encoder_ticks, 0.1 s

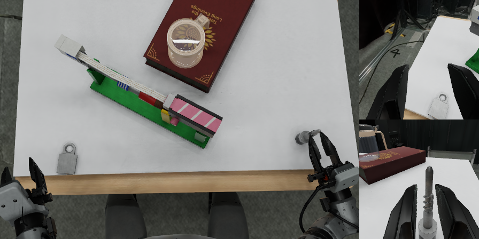R joints 0 -15 -45 52 22 -39 74, 228 -303 110, 96 27 2, 27 -96 -1, 19. L joints -24 104 -107 -44 -42 -57 78, 186 279 208, 88 32 -35, 34 -94 -1, 42. Camera 125 -11 952, 18 -1 -98, -4 -100 0
2044,1873,1531,2635,2296,1604,2895,19,1773,3228,832,1546,1567,1398,2935,42

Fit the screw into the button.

2042,1874,1529,2634,2299,1599,2897,20,1773,3228,832,1546,1567,1398,2935,42
